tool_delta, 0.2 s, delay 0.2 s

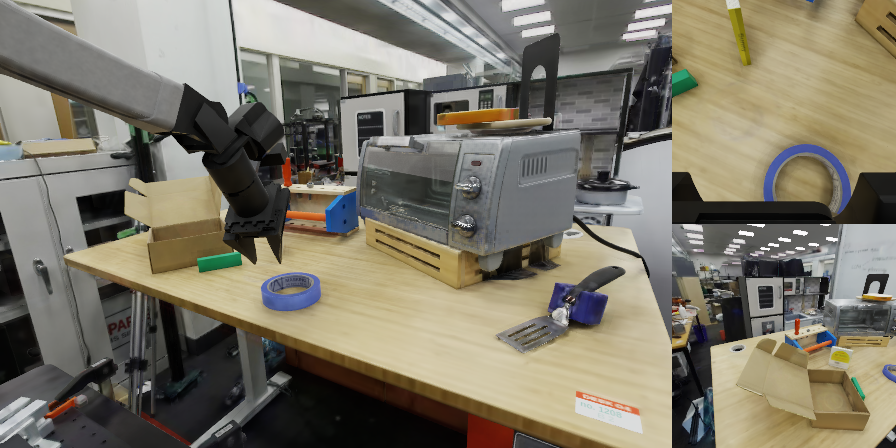R -130 209 570, 14 79 60, 98 -5 -18, 42. Camera 289, -2 27 96, 100 6 0

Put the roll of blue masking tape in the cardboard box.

R483492511504495501499
